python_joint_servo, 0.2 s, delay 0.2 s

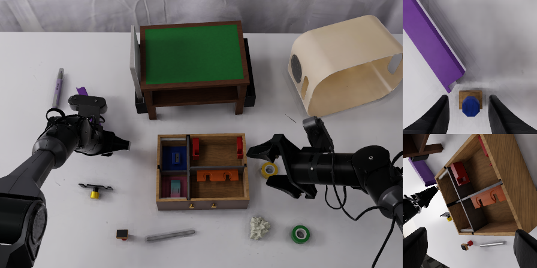R joints -2 94 -52 67 51 -8, 331 -112 157, 27 73 -62, -39 -51 -77, 79. L joints -8 114 -69 -4 31 4, 430 248 38, 33 -4 -94, -12 -99 0, 35. Camera -9 8 972, 45 1 -89, 2 -100 0
right.servo_j([-0.042, 1.645, -0.916, 1.164, 0.888, -0.132])
right.gripper.move(0.079)
left.servo_j([-0.142, 1.983, -1.212, -0.077, 0.536, 0.073])
left.gripper.move(0.035)

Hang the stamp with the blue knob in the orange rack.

right.gripper.move(0.080)
left.servo_j([-0.148, 1.981, -1.214, -0.070, 0.533, 0.058])
left.gripper.move(0.000)
